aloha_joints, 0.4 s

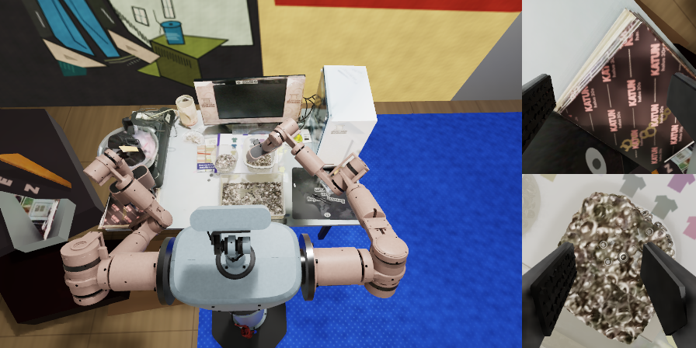R joints -30 92 41 -57 36 78 12, 602 -64 83, 37 20 -91, 49 -87 1, 45. L joints 41 100 58 105 50 -139 14, 361 412 119, -4 0 -100, -67 74 2, 82. Camera -170 -46 1278, 49 -2 -87, -3 -100 1
[0.709, 1.739, 1.010, 1.841, 0.866, -2.417, 0.252, 0.99, -0.522, 1.606, 0.712, -0.991, 0.621, 1.364, 0.217, 0.55]

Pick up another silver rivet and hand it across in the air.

[0.709, 1.739, 1.010, 1.841, 0.866, -2.417, 0.252, 0.99, -0.490, 1.514, 0.708, -1.208, 0.805, 1.497, 0.047, 0.55]
